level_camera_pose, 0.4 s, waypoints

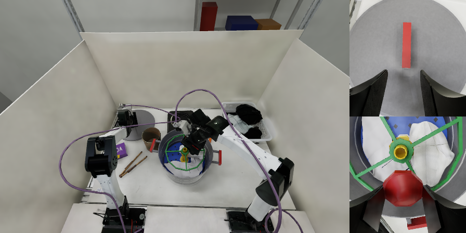R 82 658 354, -40 89 19, 46 2 89, 56. L -323 774 624, -14 52 84, 99 0 17, 49. Camera 873, -2 76 65, 100 2 0
R520664339460589519546502589056 L419693406486552584599500517049

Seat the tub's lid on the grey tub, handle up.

R517665339457588518542501591039 L419694406486552584599500517050
